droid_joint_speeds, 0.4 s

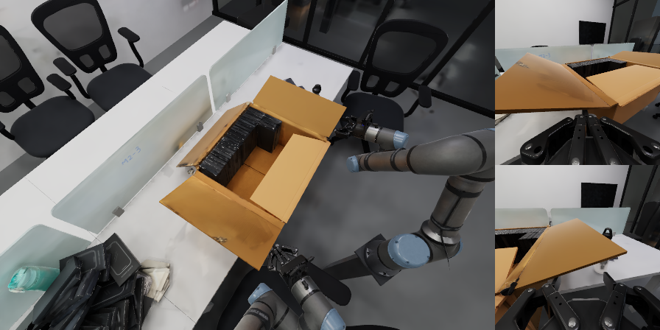R joints -107 -118 -123 35 121 -14, 613 -657 200, 89 27 -37, 29 -96 0, 87. L joints -162 -112 -116 -7 151 -52, 272 -46 230, 92 0 -40, 0 -100 0, 0. Camera 172 115 1107, 43 -25 -87, -50 -87 0

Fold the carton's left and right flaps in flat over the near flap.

[-0.03, 0.16, 0.10, -0.45, 0.19, -0.21, 0.00, 0.03, 0.08, 0.10, -0.18, -0.09, 0.02, 1.00]
